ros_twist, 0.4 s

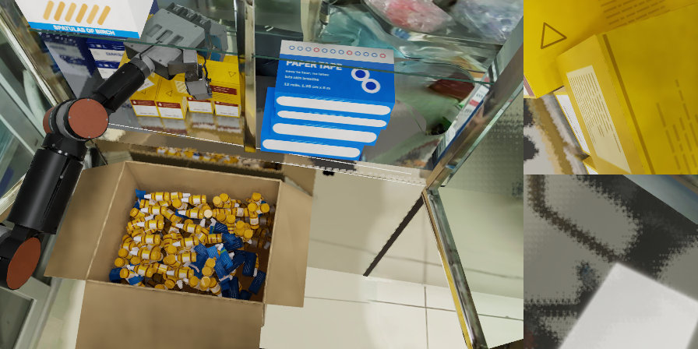R 271 -493 280, 93 -2 -37, -37 -1 -93, 141, tips -101 -34 150, -163 -199 128, -134 -218 125, -105 -236 123. L 668 154 149, 5 -2 -100, 100 8 5, 73, tips -103 55 141, -117 144 144, -89 159 142, -59 170 138. Camera 63 -25 866, 48 4 -88, 9 -100 0

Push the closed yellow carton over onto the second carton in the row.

right_twist: {linear: {x: 0.000, y: 0.000, z: 0.000}, angular: {x: 0.00, y: 0.00, z: 0.00}}
right_gripper: {position: 0.142}
right_thumb: {thumb_x: 0.000, thumb_y: 0.000, thumb_z: 0.000}
right_index: {index_x: 0.000, index_y: 0.000, index_z: 0.000}
right_middle: {middle_x: 0.000, middle_y: 0.000, middle_z: 0.000}
right_ring: {ring_x: 0.000, ring_y: 0.000, ring_z: 0.000}
left_twist: {linear: {x: -0.002, y: -0.002, z: 0.015}, angular: {x: -0.04, y: -0.04, z: -0.05}}
left_gripper: {position: 0.076}
left_thumb: {thumb_x: 0.000, thumb_y: 0.000, thumb_z: 0.000}
left_index: {index_x: 0.000, index_y: 0.000, index_z: 0.000}
left_middle: {middle_x: 0.000, middle_y: 0.000, middle_z: 0.000}
left_ring: {ring_x: 0.000, ring_y: 0.000, ring_z: 0.000}
